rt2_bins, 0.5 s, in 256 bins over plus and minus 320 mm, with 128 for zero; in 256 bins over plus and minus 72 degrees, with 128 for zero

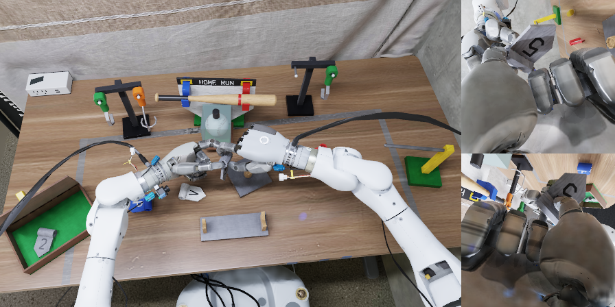R 524 27 232, 27 57 -78, -63 -51 -59, 19, tips -47 -146 237, -45 -174 238, -21 -138 141, 0 -139 138, 20 -145 131. L 524 35 228, -41 -91 6, 80 -39 -46, 42, tips -54 136 236, -54 190 237, -21 140 139, 0 142 135, 20 148 127. Camera 115 69 1030, 47 -6 -88, -13 -99 0

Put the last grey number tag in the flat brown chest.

0 128 128 128 128 128 128 143 126 131 129 127 125 129 128 128 128 128 128 128 128 128 128 127 127 127 128 128 127 255 128 128 128 128 128 128 128 128 128 128 128 128 128 128 128
